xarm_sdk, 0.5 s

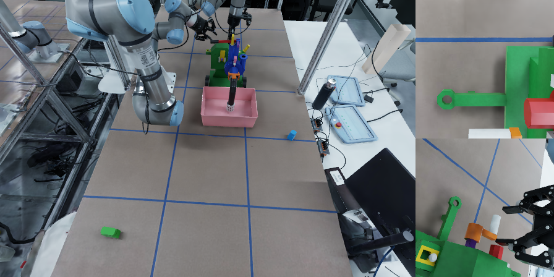R 383 39 352, 60 41 -69, 67 22 71, 34. L 486 160 247, -13 -2 -99, -1 -100 2, 64. Camera 420 -1132 1012, -3 57 -82, 100 5 0
right.set_servo_cartesian([383.1, 38.8, 351.8, 134.4, -7.9, 116.5])
right.set_gripper_position(328)
left.set_servo_cartesian([485.6, 159.9, 247.5, 178.7, 7.4, -0.8])
left.set_gripper_position(617)

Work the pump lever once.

right.set_servo_cartesian([386.0, 16.6, 370.5, 151.0, -19.6, 90.3])
right.set_gripper_position(323)
left.set_servo_cartesian([485.1, 160.0, 246.8, 178.7, 7.5, -0.8])
left.set_gripper_position(622)
